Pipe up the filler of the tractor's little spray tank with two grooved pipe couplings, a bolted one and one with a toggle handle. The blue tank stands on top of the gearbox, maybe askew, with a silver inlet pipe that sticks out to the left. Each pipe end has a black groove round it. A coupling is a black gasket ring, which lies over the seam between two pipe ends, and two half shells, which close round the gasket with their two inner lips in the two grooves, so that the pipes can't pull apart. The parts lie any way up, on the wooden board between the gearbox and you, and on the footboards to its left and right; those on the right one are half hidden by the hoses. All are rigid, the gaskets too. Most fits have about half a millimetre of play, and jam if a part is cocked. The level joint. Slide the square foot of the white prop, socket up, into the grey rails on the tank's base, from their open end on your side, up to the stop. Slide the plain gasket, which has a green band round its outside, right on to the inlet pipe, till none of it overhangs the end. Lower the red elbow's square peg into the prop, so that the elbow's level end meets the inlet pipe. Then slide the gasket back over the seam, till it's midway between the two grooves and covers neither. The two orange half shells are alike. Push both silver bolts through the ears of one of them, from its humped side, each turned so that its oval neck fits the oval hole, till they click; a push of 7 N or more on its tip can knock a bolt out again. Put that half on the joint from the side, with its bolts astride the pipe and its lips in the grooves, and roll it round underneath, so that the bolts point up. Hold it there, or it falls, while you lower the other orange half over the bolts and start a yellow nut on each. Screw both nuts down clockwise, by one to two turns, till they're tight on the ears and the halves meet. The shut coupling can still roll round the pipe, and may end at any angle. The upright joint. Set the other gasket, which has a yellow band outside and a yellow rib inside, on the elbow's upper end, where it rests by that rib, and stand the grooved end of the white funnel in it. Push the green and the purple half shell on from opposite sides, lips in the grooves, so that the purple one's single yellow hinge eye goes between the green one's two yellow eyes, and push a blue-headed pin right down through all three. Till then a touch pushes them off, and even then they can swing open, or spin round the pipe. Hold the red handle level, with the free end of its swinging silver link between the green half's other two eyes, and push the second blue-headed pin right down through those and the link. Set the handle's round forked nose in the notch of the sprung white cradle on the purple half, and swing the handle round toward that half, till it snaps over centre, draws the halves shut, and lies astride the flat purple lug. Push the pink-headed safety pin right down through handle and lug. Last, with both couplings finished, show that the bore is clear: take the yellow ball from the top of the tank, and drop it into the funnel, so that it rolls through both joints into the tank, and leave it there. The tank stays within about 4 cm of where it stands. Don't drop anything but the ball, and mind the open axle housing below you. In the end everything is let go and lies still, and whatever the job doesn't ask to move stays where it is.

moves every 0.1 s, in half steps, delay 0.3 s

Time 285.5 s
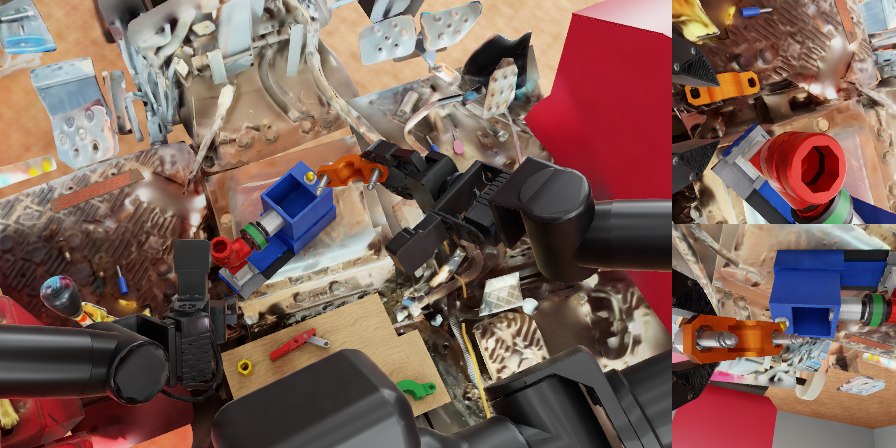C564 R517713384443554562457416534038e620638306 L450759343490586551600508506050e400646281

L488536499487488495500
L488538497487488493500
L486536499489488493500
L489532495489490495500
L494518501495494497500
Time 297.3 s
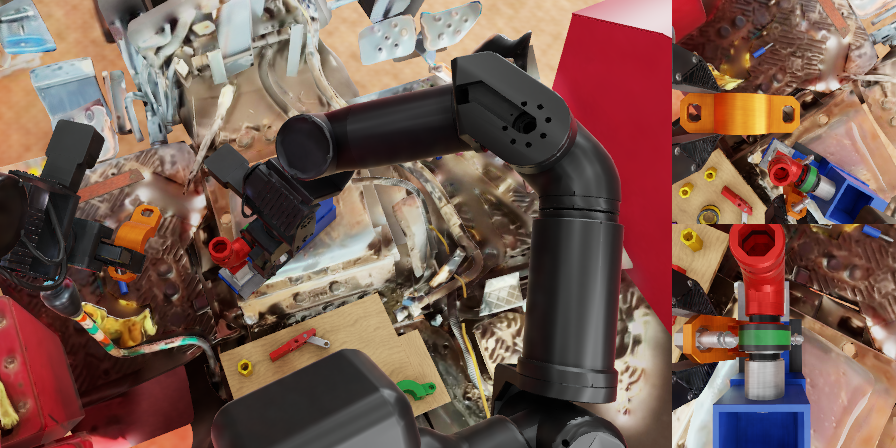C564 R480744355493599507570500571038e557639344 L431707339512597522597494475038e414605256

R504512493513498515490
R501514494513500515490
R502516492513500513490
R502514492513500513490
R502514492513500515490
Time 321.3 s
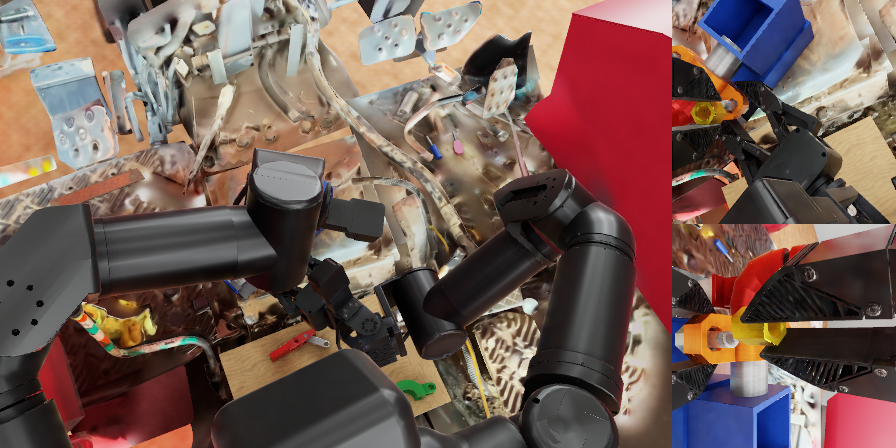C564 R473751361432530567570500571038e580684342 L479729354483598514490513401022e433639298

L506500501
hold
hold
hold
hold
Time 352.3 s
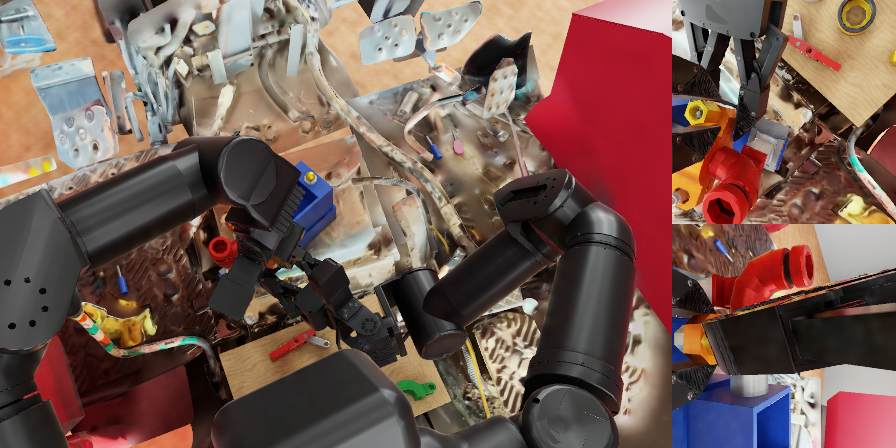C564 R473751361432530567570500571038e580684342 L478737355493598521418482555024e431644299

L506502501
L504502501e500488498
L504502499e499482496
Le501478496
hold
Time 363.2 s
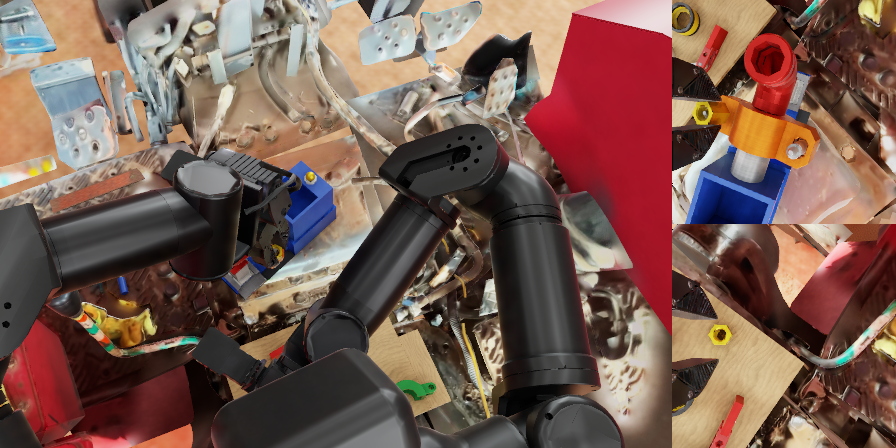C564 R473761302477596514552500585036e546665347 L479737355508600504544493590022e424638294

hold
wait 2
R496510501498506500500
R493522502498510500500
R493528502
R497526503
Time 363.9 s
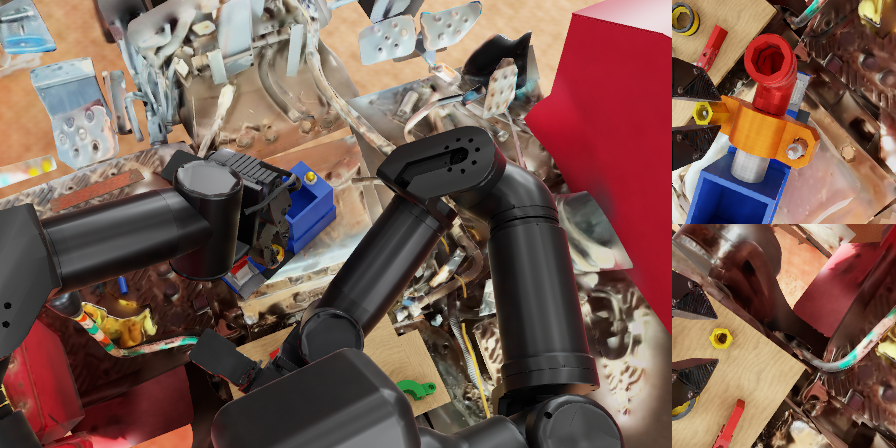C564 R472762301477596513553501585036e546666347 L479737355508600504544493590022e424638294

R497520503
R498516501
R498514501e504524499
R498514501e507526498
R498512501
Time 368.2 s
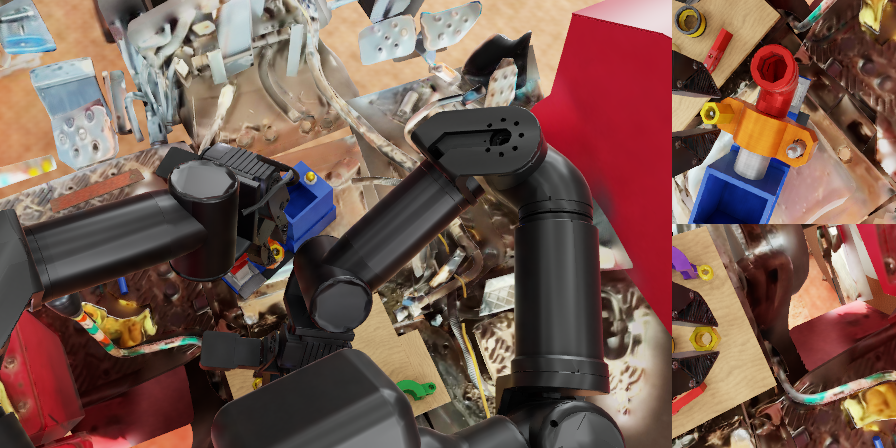C564 R474759309465594501496497600022e557655347 L479732354509600504538493592029e420640293

R529470550509466506490 L494474492505464489500
R532468555509468506490 L497476489503466488500
R535466558511466505490 L498478491503468488500
R524478539508480502490 L499486496502480492500
R522476536506484501490 L501488494502482492500e491500494
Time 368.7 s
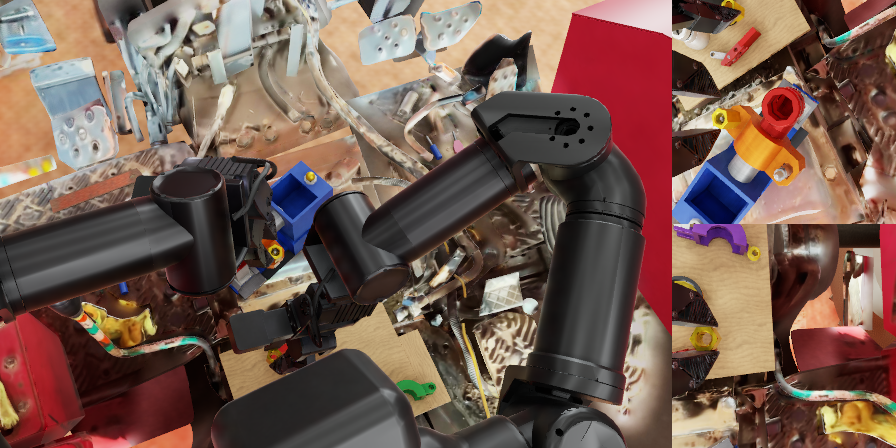C564 R480753320460592495464489592022e571648345 L477726352515598511506488599029e415639290

R528470546508474502490 L500486492500474490500e489502493
R524472545508480502490 L497484497502478492500
R525472543506480499490 L498486500502478492500
R527466552509474498490 L499488494502472490500
R523472551508482500490 L501490496502478492500
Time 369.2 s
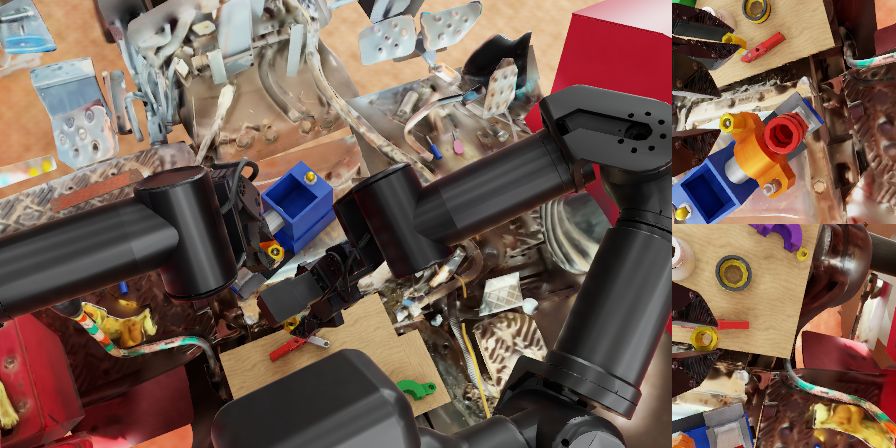C564 R487746331461592492445483582022e584644340 L477723350520597516485487598029e412641289

R521470550509480498490 L503492497502476490500e495500497
R524466555509472496490 L501492496504468491500e494494492
R513472546509482498490 L493488504503478495500
R513474546509482496490 L497492503503478495500
R516468551510468494490 L500496500506468493500
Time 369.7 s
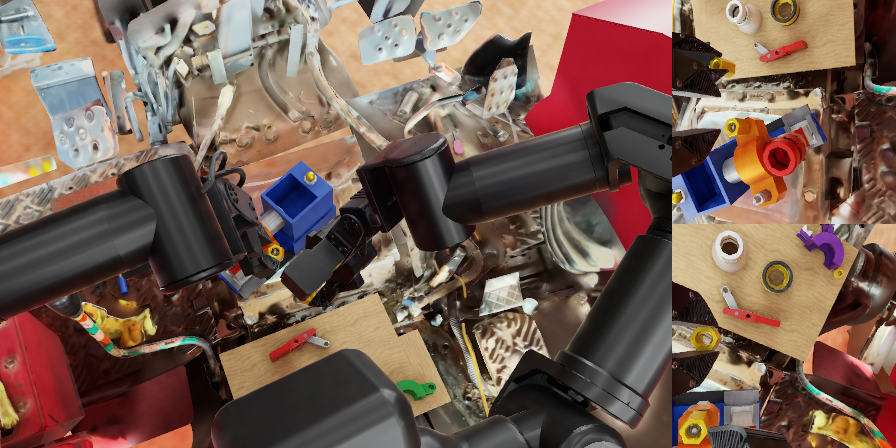C564 R493739342466593489426480564022e591642336 L478721348522595523460487591029e410643289

R515462565510466494490e495500503 L502502500508464494500e493482488
R513464565510468494490e486500507 L501506504510464494500e492472484
R505466563508466494490 L491508504512464501500
R505466563508466492490 L493510502513466499500
R501466564508466494490 L498514500513468497500
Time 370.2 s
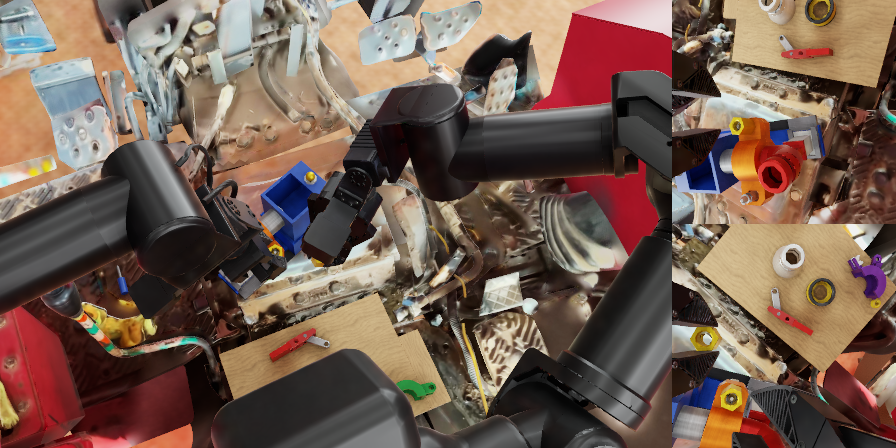C564 R498731355474596488411481540022e590640336 L480721348520592534437485576029e409642287

R499468564506464493490 L500516500515468497500
R496468569504464493490 L502522499515470497500
R492470566503468495490 L505522497513472497500
R492484543502482499490 L503518495507484498500e498510501
R492488535500486498490 L505518495511484497500e498514501
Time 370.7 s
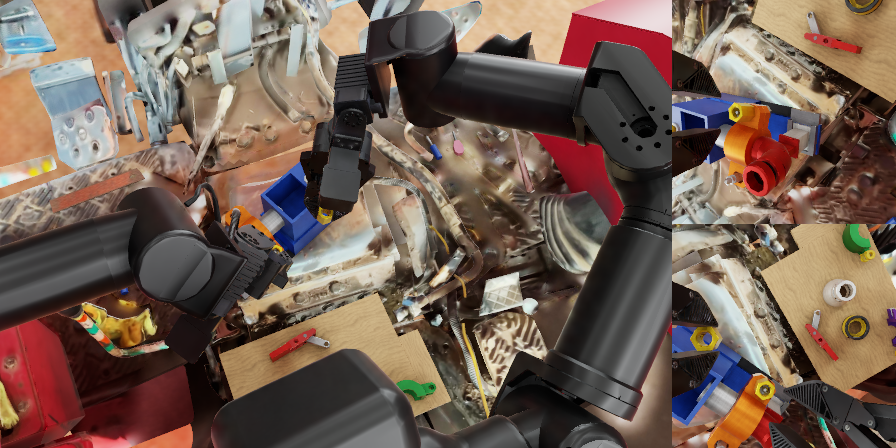C564 R499722370486598486401487506022e579640341 L479723350507585552416477549029e407643286

R495486536501482496490 L503514503517478496500
R491490529500488498490 L506518493509486496500
R495498511 L507518496512484495500
R497502503 L506518501520476495500
L510528492518476492500
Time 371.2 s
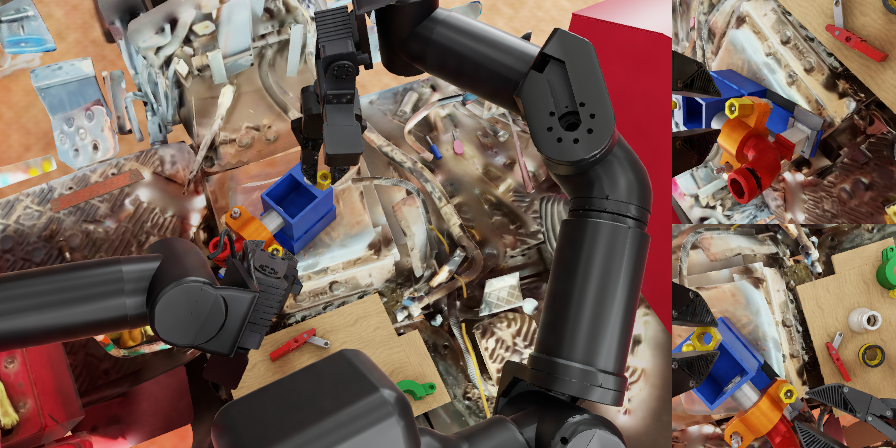C564 R498718379491598485401490490022e566643344 L480727350499579561408475530029e406649287

L512530493519478490500
L510522492512488493500
L511522490508492494500e510522511
L506512499514488493500e514522512
L507516498514488495500
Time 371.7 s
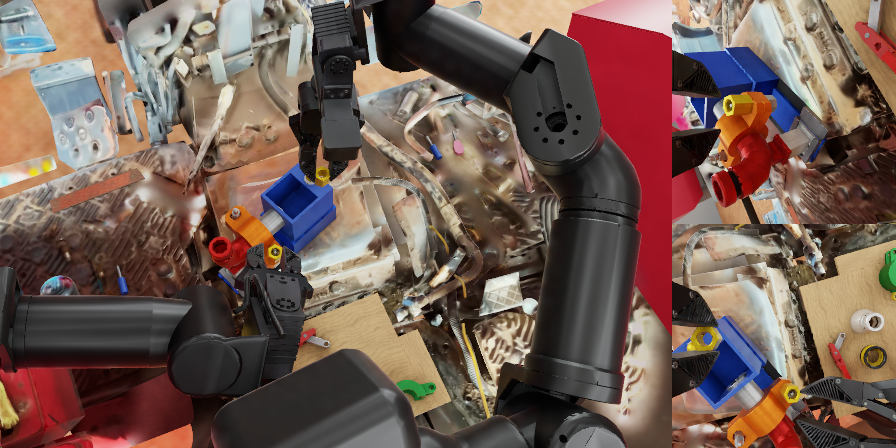C564 R498718380492598485401490490022e564644345 L480730351488567573403478505029e407659290

L510516494507494496500
L509514496510494494500
L504512501516488494500
L507516496507494496500
L510512494
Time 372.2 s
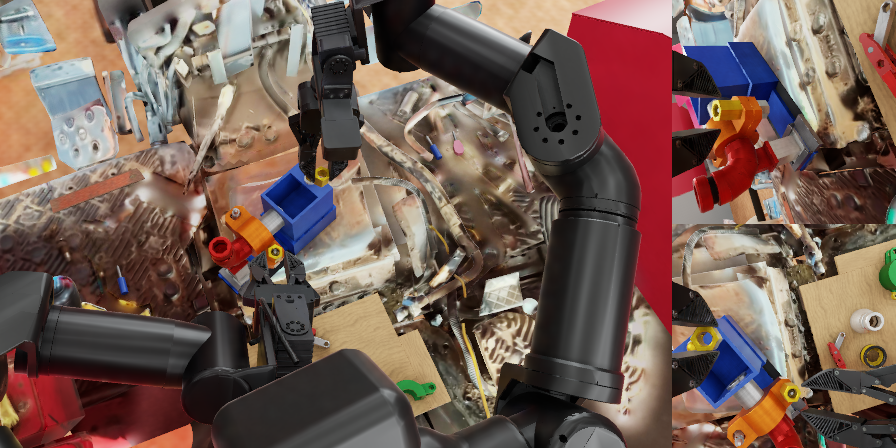C564 R498718380491598485401490490022e564644345 L480732352483559579402482492029e410665292

L506500501
L504498501
L504498501
L506498501
L503498503
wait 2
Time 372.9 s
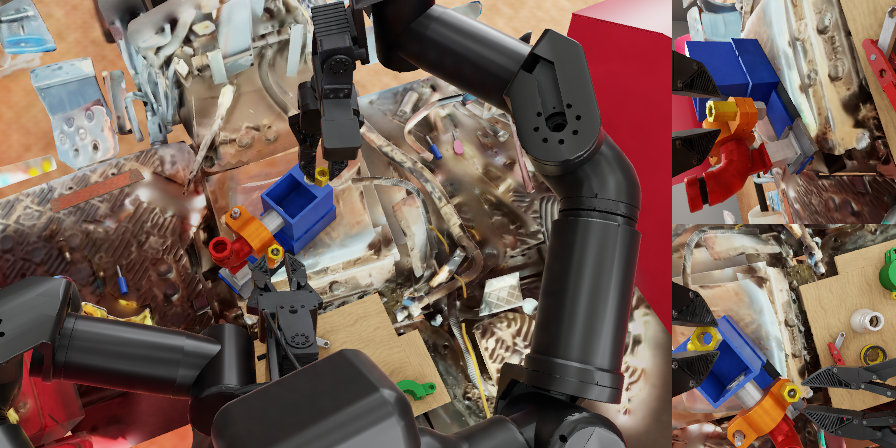C564 R498718380491598485401490490022e564644345 L480734351481557580402484489029e411669293

hold
L498504508
L497508514502498499500
L495508511
L496512507
L498510510
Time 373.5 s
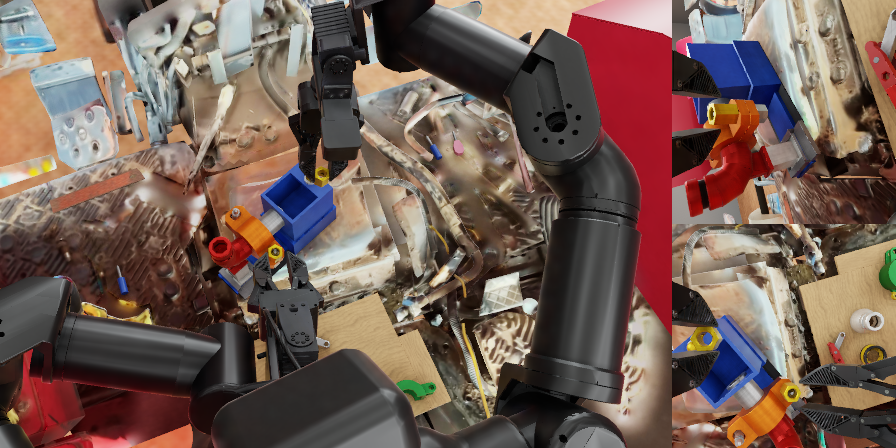C564 R498718380491598485401490490022e564644345 L480734353482556581402485488029e411670293

L497510512
L498510510
L499508506
L500504500500500500486
L500502498500500500486
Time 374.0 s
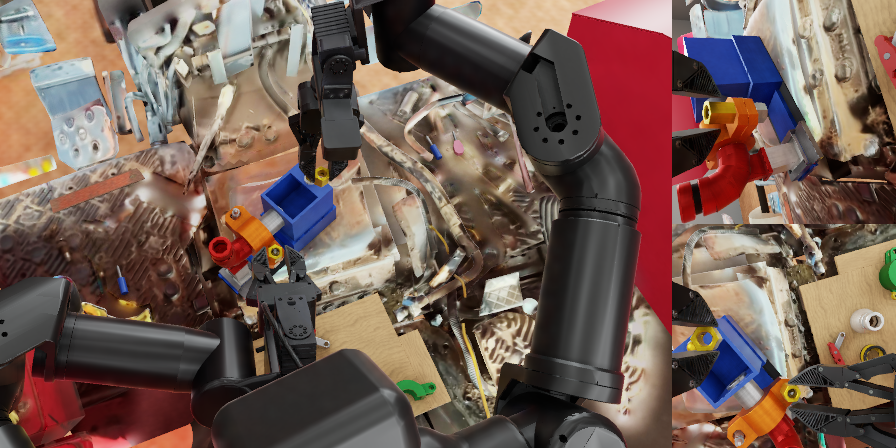C564 R498718380491598485401490490022e564644345 L479736355482555581402486488029e411671293

L500502498498500500489
L500502498498500501494
L500502498500500502494
L500502498500500500494
L500502498500500500504
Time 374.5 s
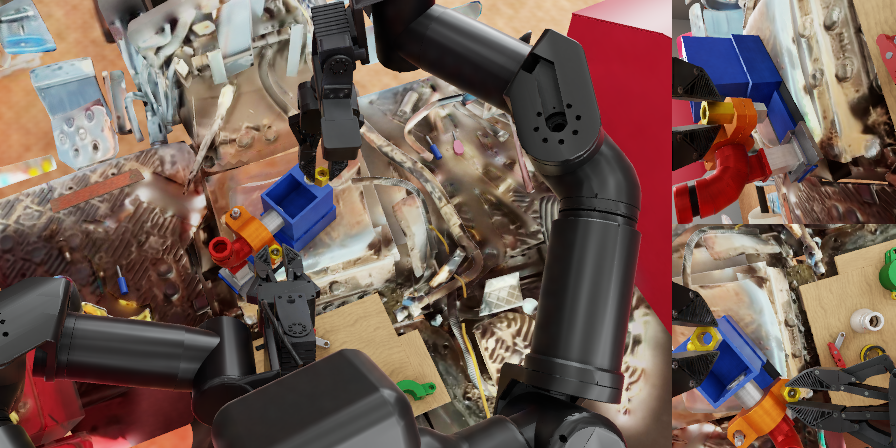C564 R498718380491598485401490490022e564644345 L479736356482556581402485488022e411671293

hold
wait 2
L500498500493500494500
L498494501487500487500
L497492503492500490500
L498494501
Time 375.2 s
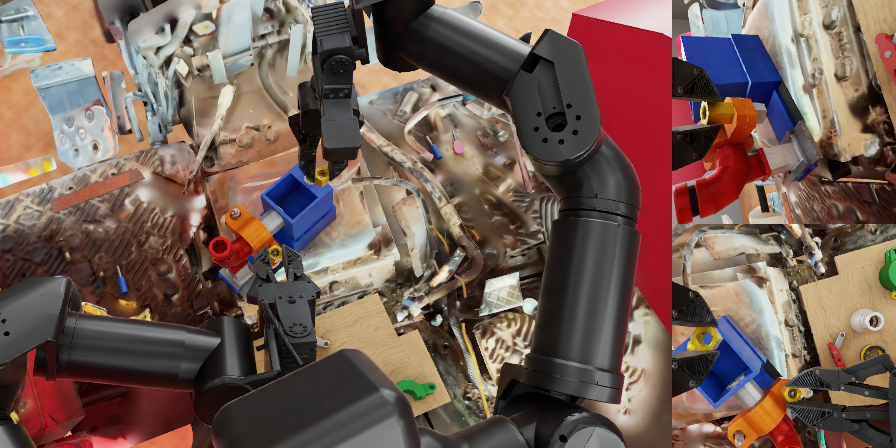C564 R498718380491598485401490490022e564644345 L480737355482557580402486488022e411670292

L498496501
L498496501
L500496502
L500496502
L500496502
L500496502
R473502493
R448506487
R430510481
R430512481
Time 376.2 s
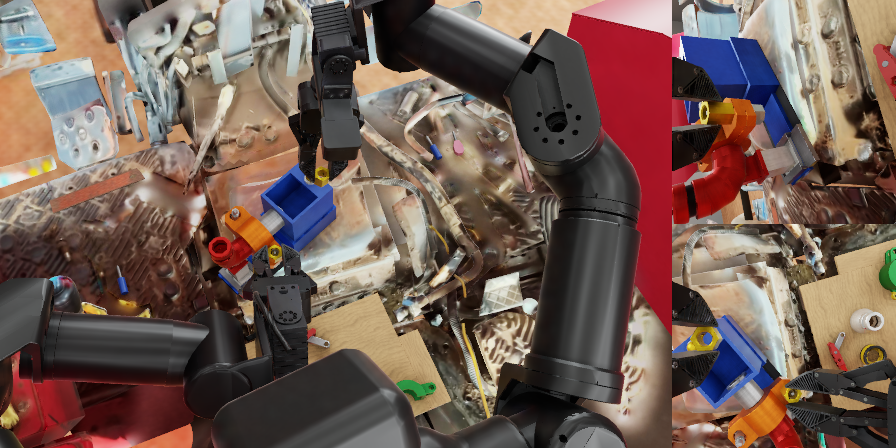C564 R496718380491598485401490490022e562644345 L479736355485561578401490488022e409669291

R429512481
R456508487
R458512488
R451514490502502500490
R447516483
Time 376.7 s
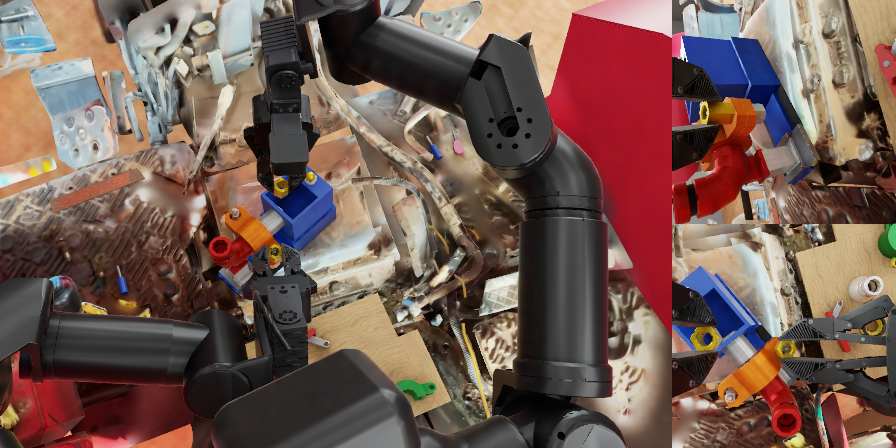C564 R480720375492598484401490489022e551645345 L479736356485561578401490488022e409669291

R460512488502500500490
R473510493
R478508497
R480510497502500500490
R483510496
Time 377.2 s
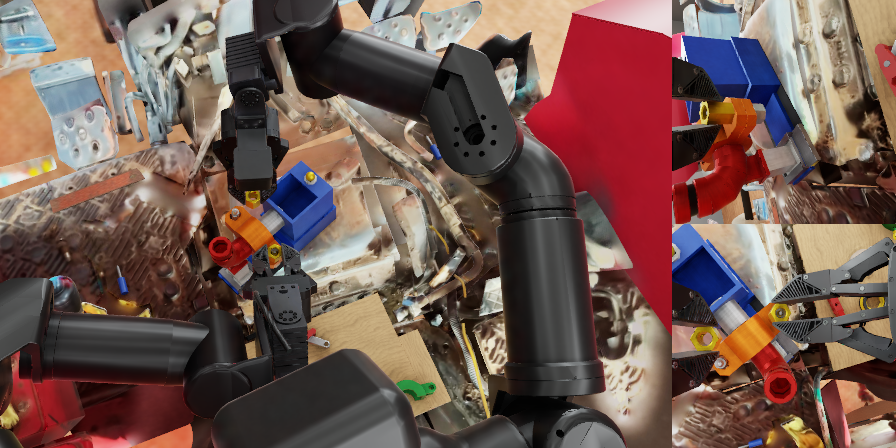C564 R470723372491599486401489490022e544647345 L479736356485561578401490488022e409669291

R486508497
R486506497e495516503
R488506499502500499490e497516503
R486506497
R488506497
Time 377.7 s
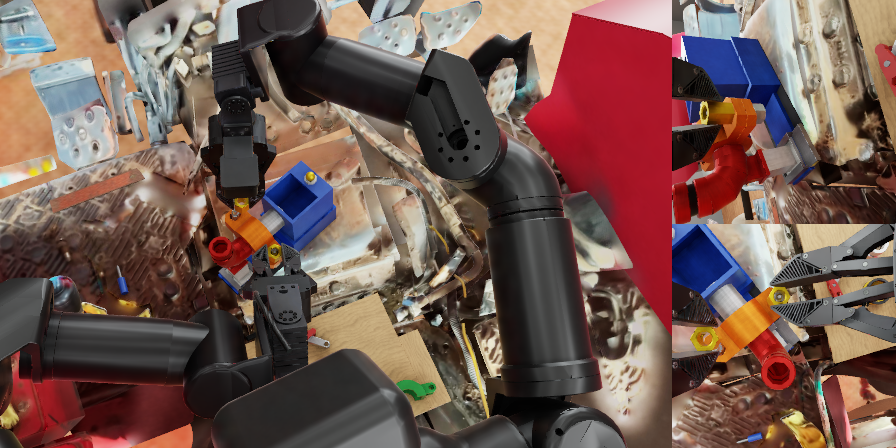C564 R466725372491599487401490490022e541648344 L479736356485561578401490488022e409669291

R492504498
R496502499
hold
hold
hold
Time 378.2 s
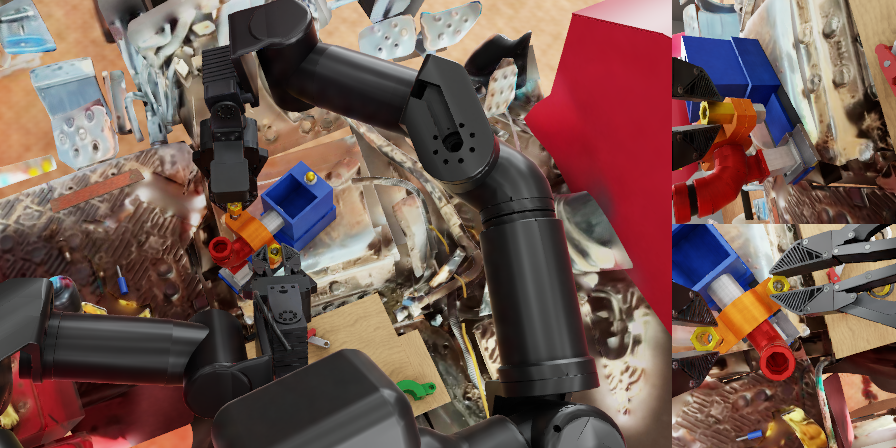C564 R463726371491599487401490490022e540650344 L479736356485561578401490488022e409669291

hold
R502504499505500503490
R503508497509500504490
R508506494
R505506495
R500506498
R494502499
R496502501
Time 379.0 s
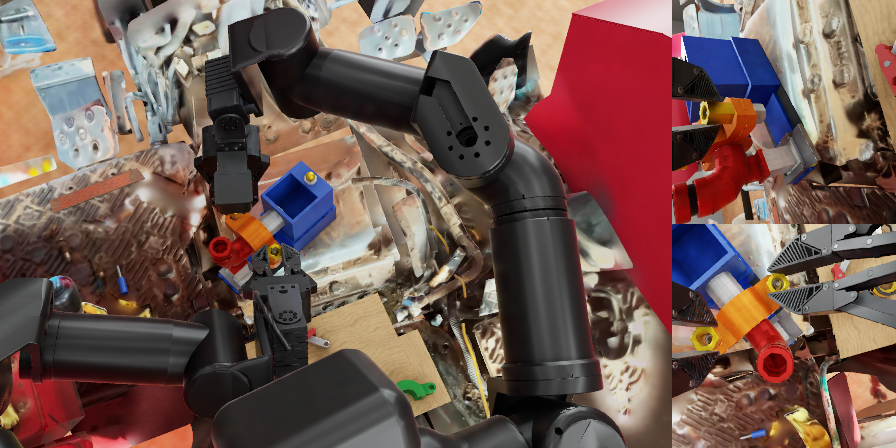C564 R464728371489599491401488489022e542648345 L479736356485561578401490488022e409669291

R499502506e497518503
R503502505e505516505
R504504501
R505502497
R501502494
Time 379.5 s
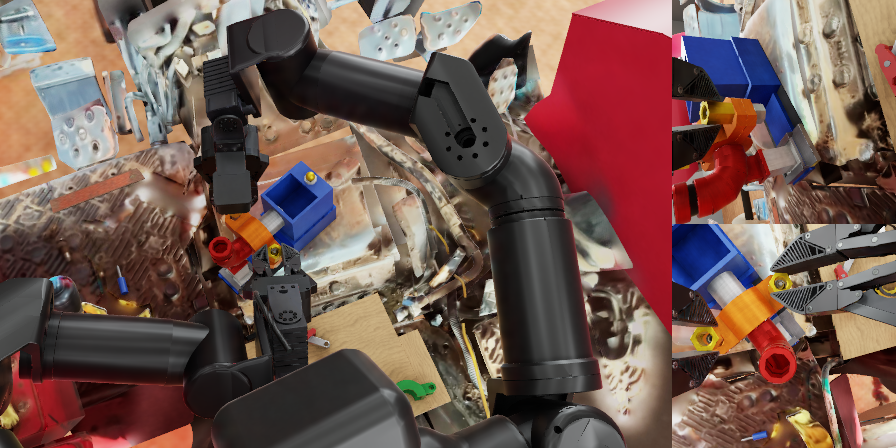C564 R463728371489599491401489489022e542649345 L479736356485561578401490488022e409669291

R497502495
R495502497
R496502501
R499502506
R501502504
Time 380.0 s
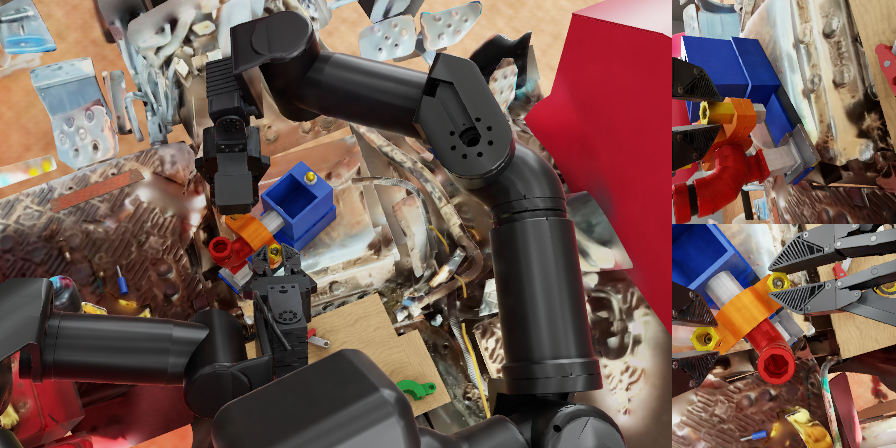C564 R463729371489599491401489489022e543650345 L479736356485561578401490488022e409669291

R506502501
R505504497e511510505
R503504495e511510505
R499504496
R498504500
